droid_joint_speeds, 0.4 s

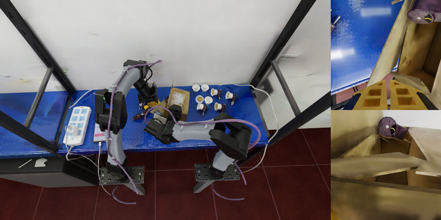R joints 64 91 47 -29 66 -18, 263 -43 119, 87 -30 -40, 37 -15 92, 84. L joints -15 114 99 -82 29 -14, 317 59 134, -24 -44 -86, 7 -90 44, 0. Camera -169 11 890, 51 0 -86, -3 -100 -2

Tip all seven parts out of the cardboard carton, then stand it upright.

[0.00, 0.00, -0.01, 0.03, 0.01, -0.01, 0.16, 0.00, 0.00, 0.00, 0.00, 0.00, 0.00, 1.00]
